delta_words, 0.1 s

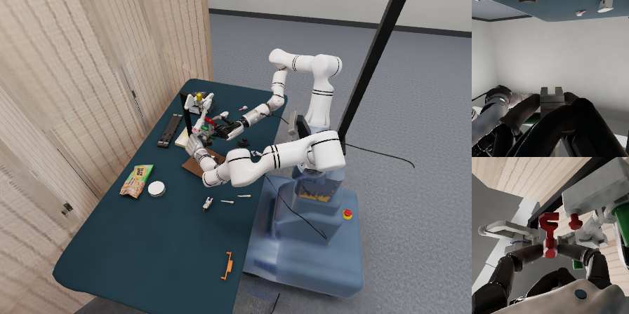R -110 759 839, -85 -51 14, -46 59 -66, 15, tips 14 96 114, 4 115 148, -8 77 94, -25 82 78, -43 76 77. L -131 869 842, 60 13 79, -79 -2 61, 24, tips 18 96 115, 44 118 141, 34 76 79, 51 74 70, 61 81 51. Camera 1053, 0 76 64, 100 0 0

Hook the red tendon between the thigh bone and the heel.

R right 2 down 5 away 2 tipaway 0 close 15t500500500i500500500l500500500 L right 0 tipaway 0 close 18t500500500i500499500m500500500
